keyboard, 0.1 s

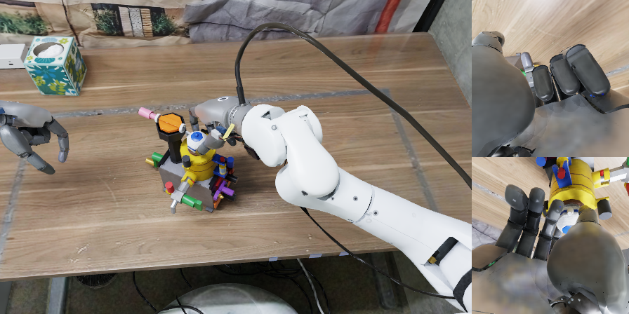R -75 665 473, -66 75 -6, -13 -3 99, 39, tips -71 139 237, -71 192 235, -92 134 186, -105 129 163, -107 127 139. L -362 667 418, 16 88 -45, 13 43 89, 31, tips -72 140 219, -71 182 220, -36 153 135, -15 153 131, 1 157 123. Camera 876, 0 84 55, 100 0 0

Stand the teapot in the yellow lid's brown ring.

R> x39 L> z2
